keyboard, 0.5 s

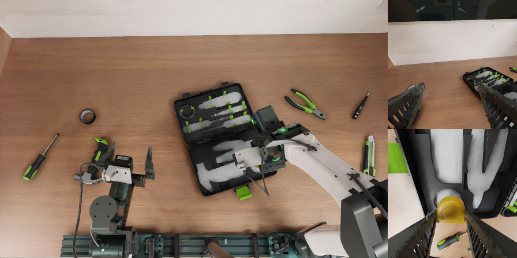R 196 831 214, -2 100 7, -26 -7 96, 51. L -181 689 206, 13 8 99, 99 5 -13, 94. Camera 886, -2 93 35, 100 2 0

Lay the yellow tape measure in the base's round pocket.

R> d2 f20 s6 k4 l2 x41
